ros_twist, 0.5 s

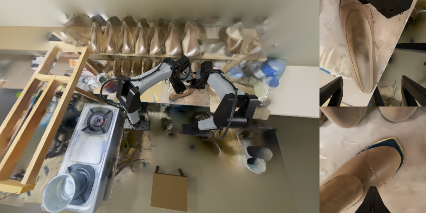R 327 -187 82, 26 16 -95, 0 -99 -16, 0. L 266 -73 145, 3 -34 -94, -89 -44 14, 74. Camera -63 12 718, 30 7 -95, 10 -99 -4

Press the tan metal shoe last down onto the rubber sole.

right_twist: {linear: {x: 0.001, y: 0.000, z: 0.000}, angular: {x: 0.01, y: -0.01, z: 0.00}}
right_gripper: {position: 0.000}
left_twist: {linear: {x: 0.000, y: -0.002, z: 0.000}, angular: {x: 0.00, y: 0.00, z: 0.00}}
left_gripper: {position: 0.075}
